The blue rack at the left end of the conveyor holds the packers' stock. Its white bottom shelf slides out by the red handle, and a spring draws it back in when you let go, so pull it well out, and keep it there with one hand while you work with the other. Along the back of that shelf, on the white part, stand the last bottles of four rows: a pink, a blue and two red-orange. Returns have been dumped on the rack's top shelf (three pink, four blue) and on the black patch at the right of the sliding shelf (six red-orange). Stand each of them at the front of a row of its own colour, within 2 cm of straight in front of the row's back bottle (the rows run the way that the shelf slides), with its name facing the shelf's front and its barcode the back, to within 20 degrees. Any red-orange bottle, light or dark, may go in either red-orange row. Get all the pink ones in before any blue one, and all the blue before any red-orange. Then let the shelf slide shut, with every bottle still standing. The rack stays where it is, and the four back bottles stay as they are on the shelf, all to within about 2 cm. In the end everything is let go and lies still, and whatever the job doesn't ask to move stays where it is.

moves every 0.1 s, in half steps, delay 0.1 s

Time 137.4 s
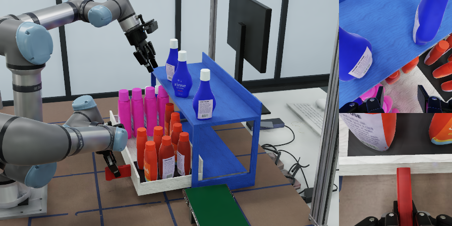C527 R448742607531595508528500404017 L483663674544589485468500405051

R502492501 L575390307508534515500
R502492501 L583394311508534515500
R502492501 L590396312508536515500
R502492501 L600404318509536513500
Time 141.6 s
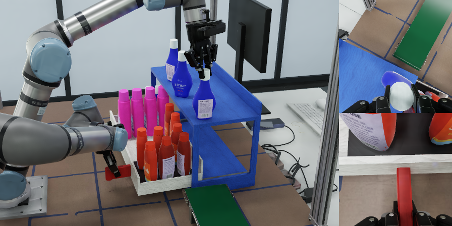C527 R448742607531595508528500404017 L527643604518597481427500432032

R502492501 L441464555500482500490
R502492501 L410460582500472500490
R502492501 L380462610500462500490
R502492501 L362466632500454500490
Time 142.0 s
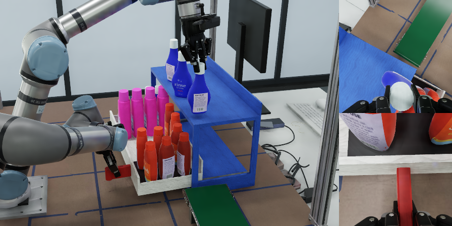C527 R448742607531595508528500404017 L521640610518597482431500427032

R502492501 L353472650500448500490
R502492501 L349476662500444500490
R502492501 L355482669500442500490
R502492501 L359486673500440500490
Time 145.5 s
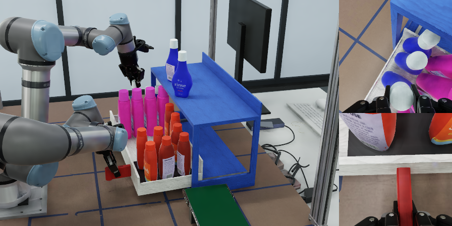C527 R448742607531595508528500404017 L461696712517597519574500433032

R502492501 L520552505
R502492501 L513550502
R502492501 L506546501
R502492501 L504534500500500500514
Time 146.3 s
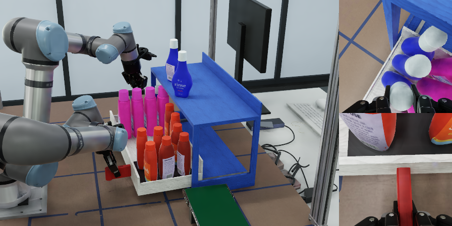C527 R448742607531595508528500404017 L463705713517597519574500433038

R502492501
R502492501
R502492501
R502492501
R502492501
R502492501 L497476496
R502492501 L496454491
R502492501 L497412479500496500500
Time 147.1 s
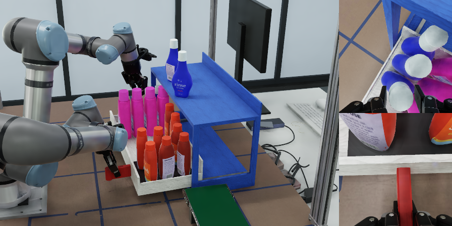C527 R448742607531595508528500404017 L463705713517597519574500433043

R502492501 L498376468499494502500
R502492501 L513344444496490503508
R502492501 L527324424496488503508
R502492501 L547316403494486504508
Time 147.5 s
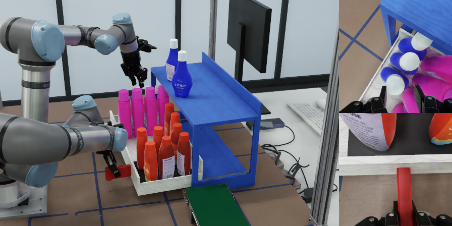C527 R448742607531595508528500404017 L463693709516597519576500434043

R502492501 L563316388494486504508
R502492501 L577320378496486504500
R502492501 L585324370496486504500
R502492501 L591330367496486504500
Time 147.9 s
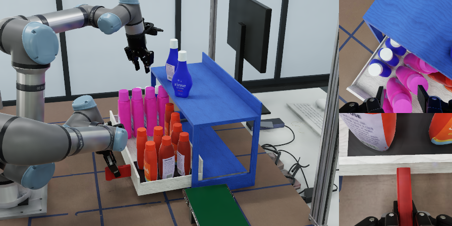C527 R448742607531595508528500404017 L470672697513598517579500439051

R502492501 L598332363496486504500
R502492501 L603342362494484504500
R502492501 L607346359494484504500
R502492501 L615358356494484504500
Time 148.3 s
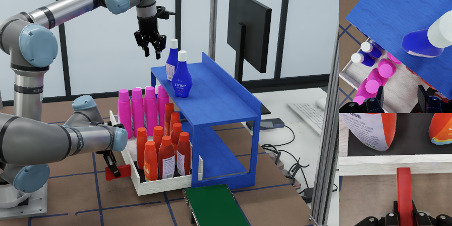C527 R448742607531595508528500404017 L482652681510598516583500444051

R502492501 L622366355494484504500
R502492501 L623390362494484504500
R502492501 L621412370496484504500
R502492501 L599448397496488503500
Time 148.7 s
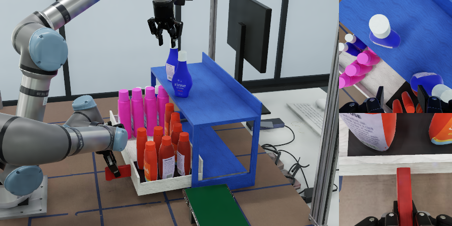C527 R448742607531595508528500404017 L497636664508599513586500450051

R502492501 L578478421497490501500
R502492501 L550494449497494501500
R502492501 L529500470
R502492501 L514500485
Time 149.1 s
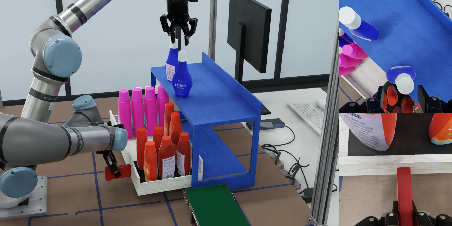C527 R448742607531595508528500404017 L507631654507599512588500453051

R502492501 L506500492
R502492501 L502500496
R502492501
R502492501
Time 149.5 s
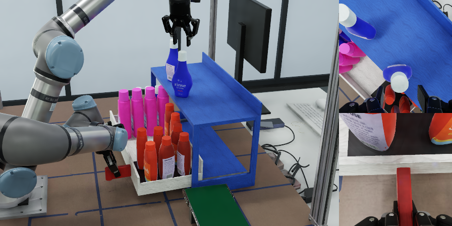C527 R448742607531595508528500404017 L508632653506599512589500454051

R502492501
R502492501 L501518503
R502492501 L503538504
R502492501 L504560506
R502492501 L503576508
R502492501 L503576508
R502492501 L500570509
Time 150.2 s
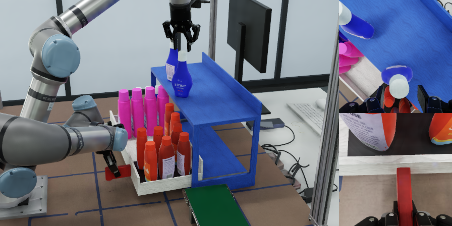C527 R448742607531595508528500404017 L509638653506599512589500454051

R502492501 L499548506501500498460
R502492501 L500526504501500498460
R502492501 L498510504500500500460
R502492501
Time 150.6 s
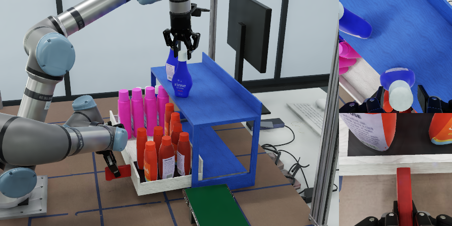C527 R448742607531595508528500404017 L509645654506599512589500454047

R502492501 L499500502502500501460
R502492501 L499500502502500501468
R502492501 L499500502502500501468
R502492501 L499500502500500500468
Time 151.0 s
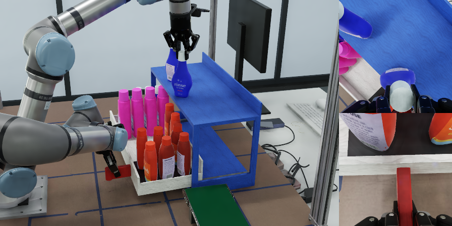C527 R448742607531595508528500404017 L509645654506599512589500454032

R502492501
R502492501
R502492501 L499490502
R502492501 L499480502
R502492501 L485472517500504500490
R502492501 L470466532500508500490
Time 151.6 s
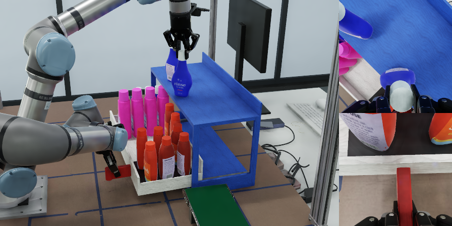C527 R448742607531595508528500404017 L509644654506599512589500454032

R502492501 L437472567500516500490
R502492501 L409478597500524500490
R502492501 L381486626500532500490
R502492501 L362496646500536500490
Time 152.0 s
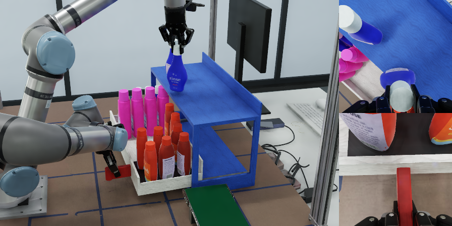C527 R448742607531595508528500404017 L503641661507599512586500449032

R502492501 L348506656500540500490
R502492501 L341514662501544498490
R502492501 L333528658501546498490
R502492501 L331540654501550498490
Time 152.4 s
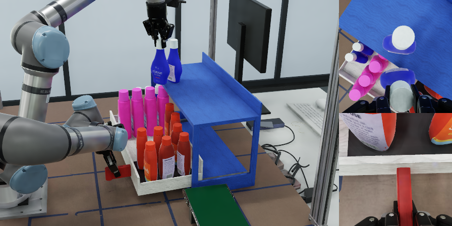C527 R448742607531595508528500404017 L486641680508599510577500436032

R502492501 L333562642500552500490
R502492501 L336582630500556500490
R502492501 L350614606500558500490
R502492501 L366642585500562500490
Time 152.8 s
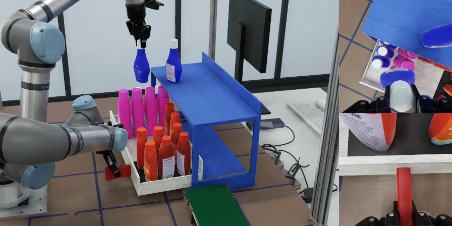C527 R448742607531595508528500404017 L466648697511599508561500421032

R502492501 L393672561500562500490
R502492501 L419696542500562500490
R502492501 L446706527501558498490
R502492501 L467710517501554498490
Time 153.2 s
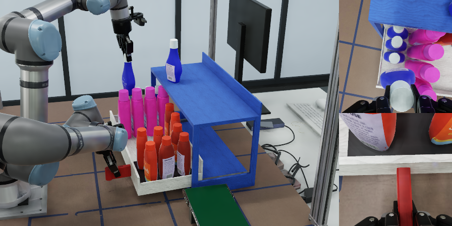C527 R448742607531595508528500404017 L453668706512599505539500408032

R502492501 L480682508501540498490
R502492501 L489654504500530500490
R502492501 L495608502500518500490
R502492501 L498568499500510500490
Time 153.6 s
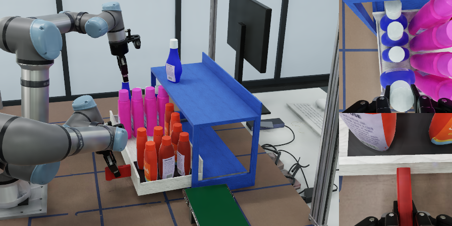C527 R448742607531595508528500404017 L449690708514599503522500402032

R502492501 L498536499
R502492501 L499518497
R502492501 L499508497
R502492501 L501504498
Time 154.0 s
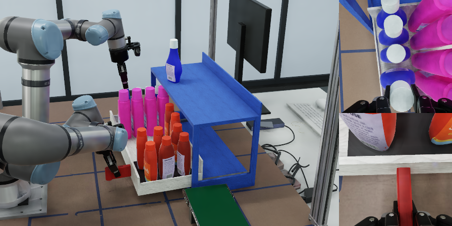C527 R448742607531595508528500404017 L449696708514599503519501402032

R502492501 L500502500
R502492501
R502492501
R502492501
R502492501 L510514503
R502492501 L519528503
R502492501 L521542504
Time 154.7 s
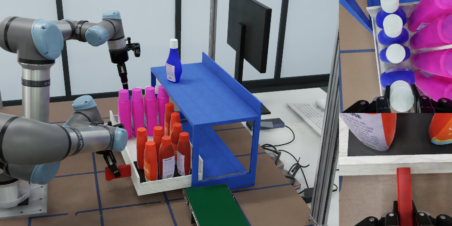C527 R448742607531595508528500404017 L449697708514599503518500402032

R502492501 L519554503
R502492501 L513552502
R502492501 L509546500
R502492501 L504534500500498500514
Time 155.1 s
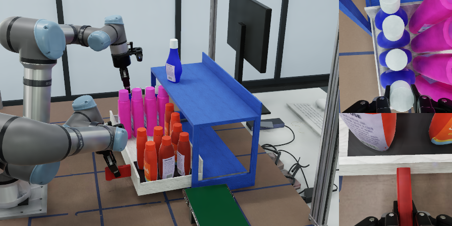C527 R448742607531595508528500404017 L452702709514599503518500402032

R502492501 L503522499500498500512
R502492501 L503514499500498500512
R502492501 L503508499500500500512
R502492501 L501504498500500500512
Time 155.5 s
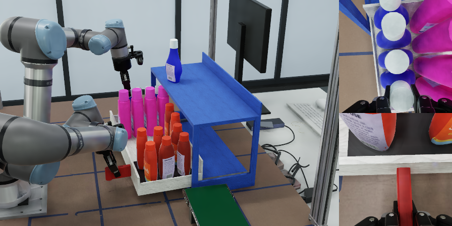C527 R448742607531595508528500404017 L452705709514599503519500402038

R502492501
R502492501
R502492501
R502492501
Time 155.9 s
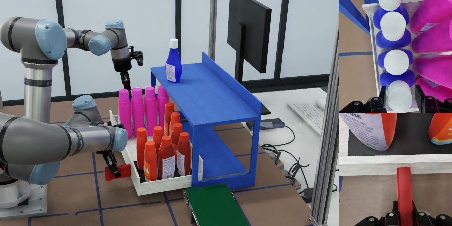C527 R448742607531595508528500404017 L452706709514599503519500402044

R502492501
R502492501 L500474500
R502492501 L498452499
R502492501 L507410499501494498500
R502492501 L514376498500490496500
R502492501 L538344490502480492508
R502492501 L559324480504474488508
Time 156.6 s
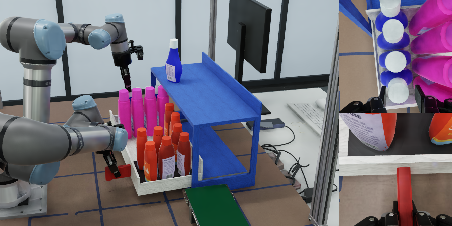C527 R448742607531595508528500404017 L453698708514599503521500402044

R502492501 L581314464504468487508
R502492501 L597310450505464485508
R502492501 L607310439505462485500
R502492501 L613312431505462485500
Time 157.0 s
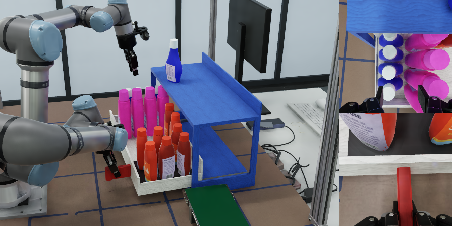C527 R448742607531595508528500404017 L461677705519598507533500405052

R502492501 L618316430507460486500
R502492501 L621318429507460486500
R502492501 L627322434507460486500
R502492501 L632328438506458487500
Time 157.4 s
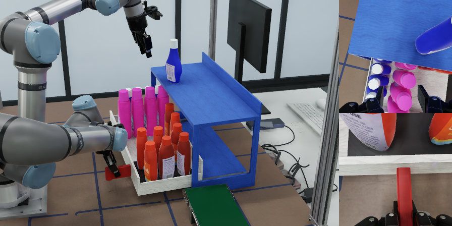C527 R448742607531595508528500404017 L475654697523597513548500412052

R502492501 L630350451508460488500
R502492501 L623372464507462490500
R502492501 L601414477506470492500
R502492501 L582452488505478494500
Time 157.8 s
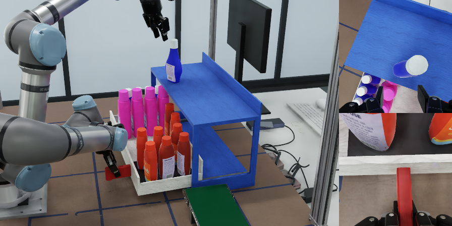C527 R448742607531595508528500404017 L491636691525595520562500421052

R502492501 L555476494502486496500
R502492501 L532490498501492498500
R502492501 L518496500
R502492501 L509498500
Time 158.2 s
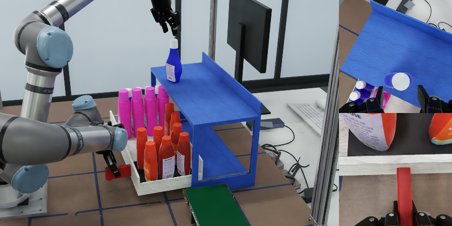C527 R448742607531595508528500404017 L499631690525594523567500426052

R502492501
R502492501
R502492501
R502492501
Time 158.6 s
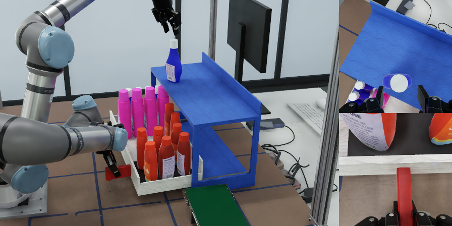C527 R448742607531595508528500404017 L500631690525594523568500426052

R502492501
R502492501
R502492501 L503520504
R502492501 L505540507
R502492501 L510562512
R502492501 L513576513
R502492501 L513572513
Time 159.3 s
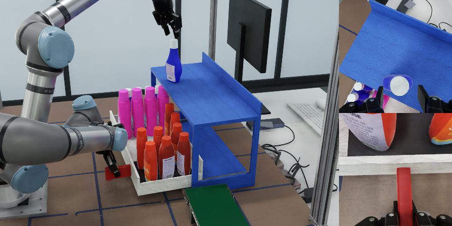C527 R448742607531595508528500404017 L500635691525594523568500426052

R502492501 L512568513
R502492501 L507544508501500498460
R502492501 L504524504501500498460
R502492501 L502510501501500498460
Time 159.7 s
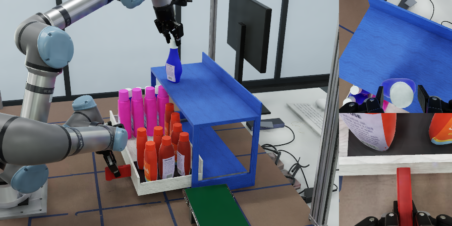C527 R448742607531595508528500404017 L502643692525594523568500426052

R502492501
R502492501 L500500500500500500460
R502492501 L498498499500500500468
R502492501 L498498499500500500468
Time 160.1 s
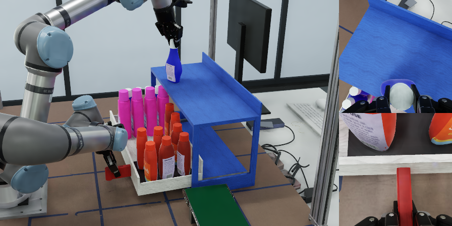C527 R448742607531595508528500404017 L502644692525594523568500426032

R502492501 L498498499500500500468
R502492501
R502492501
R502492501 L498488499
R502492501 L497476501500498500490
R502492501 L482470504500484500490
R502492501 L465466507500472500490
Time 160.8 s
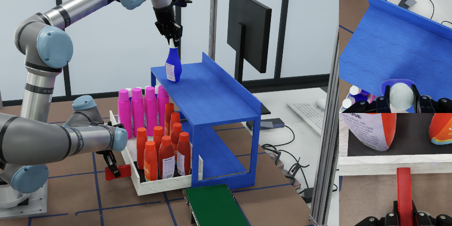C527 R448742607531595508528500404017 L502643692525594523568500426032

R502492501 L430476514500446500490
R502492501 L400482517500424500490
R502492501 L374494519502404501490
R502492501 L357508522500390500490
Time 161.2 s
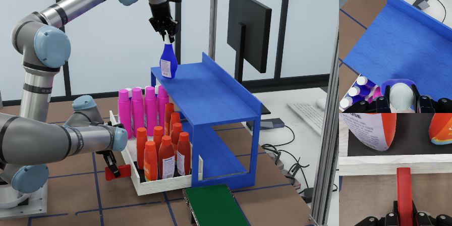C527 R448742607531595508528500404017 L495640693520594527581500441032

R502492501 L343518522502376501490
R502492501 L335528525502366501490
R502492501 L330538522502358501490
R502492501 L327548523502352501490
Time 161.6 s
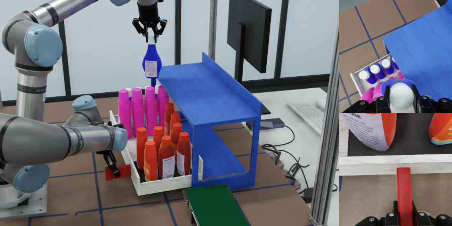C527 R448742607531595508528500404017 L477642696504594533599500486032

R502492501 L334558519502350501490
R502492501 L341564519502350501490
R502492501 L355574517502352501490
R502492501 L368580514502354501490
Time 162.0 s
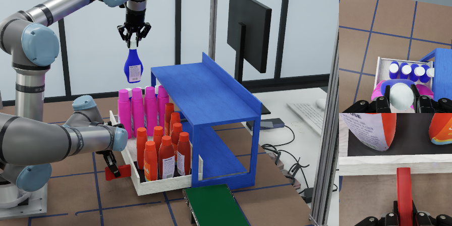C527 R448742607531595508528500404017 L457648698484594529589500547032

R502492501 L389592516502358501490
R502492501 L407602516502362501490
R502492501 L429616520501362503490
R502492501 L448628523499362502490
